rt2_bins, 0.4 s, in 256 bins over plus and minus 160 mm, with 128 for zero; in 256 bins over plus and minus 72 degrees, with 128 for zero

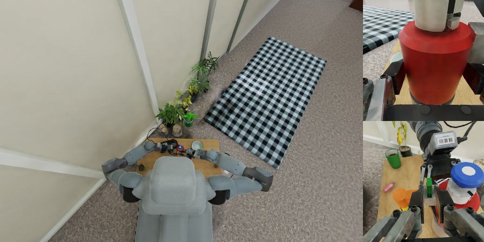R 282 -19 291, 15 85 -51, 98 -17 1, 16. L 326 -36 223, -1 -96 -26, -100 1 0, 68. Camera -4 -20 1557, 42 -1 -91, 2 -100 2

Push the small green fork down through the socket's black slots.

0 125 115 135 128 128 128 213 128 128 128 128 128 128 187
